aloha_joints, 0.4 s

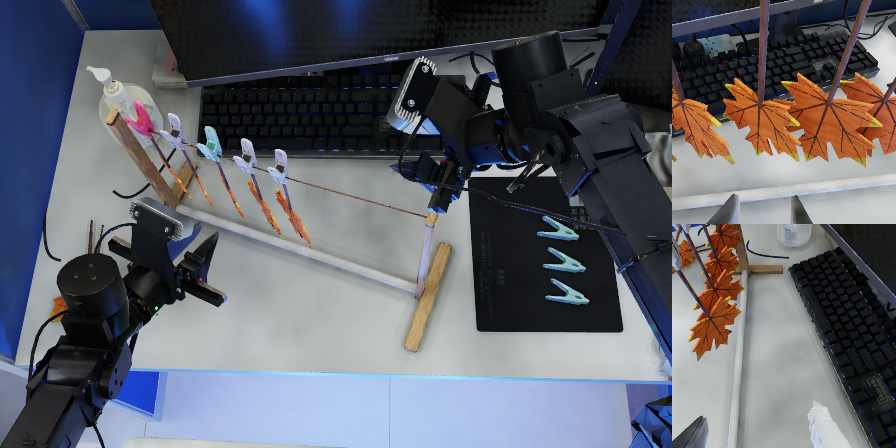R joints 23 101 108 -57 -35 -37, 383 -41 295, 23 73 -64, 95 -32 -2, 49. L joints -4 52 27 3 21 6, 316 217 183, 81 -43 -40, -43 -90 7, 24. Camera 7 -19 987, 38 8 -92, 5 -100 -6
[-0.071, 0.905, 0.471, 0.053, 0.372, 0.109, 0.27, 0.404, 1.767, 1.889, -0.999, -0.612, -0.649, 0.56]

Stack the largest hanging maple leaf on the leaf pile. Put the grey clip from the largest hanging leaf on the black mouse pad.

[-0.210, 0.924, 0.385, 0.420, 0.375, 0.055, 0.28, 0.540, 1.678, 1.731, -0.663, -0.610, -0.428, 0.58]
